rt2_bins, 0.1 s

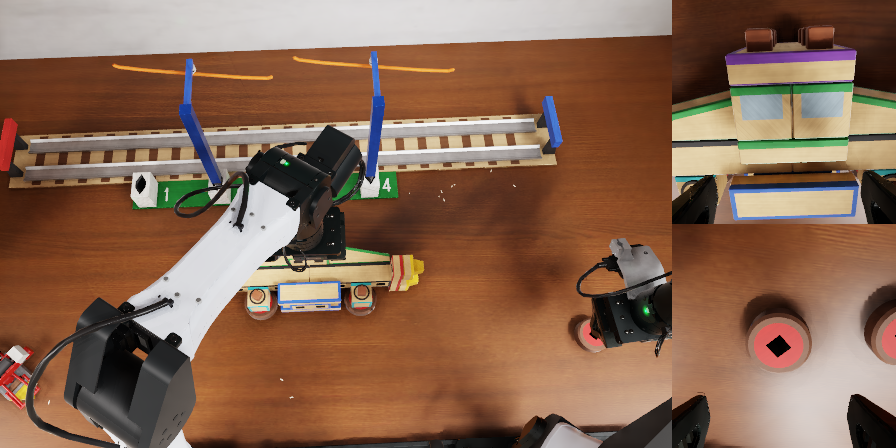R 179 -391 97, 5 1 -100, 10 -100 0, 68. L 302 59 131, 8 1 -100, -2 -100 -1, 70. Camera 29 22 899, 37 -1 -93, -4 -100 0

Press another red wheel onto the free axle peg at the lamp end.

0 128 128 122 128 129 132 68 129 133 131 127 127 132 65
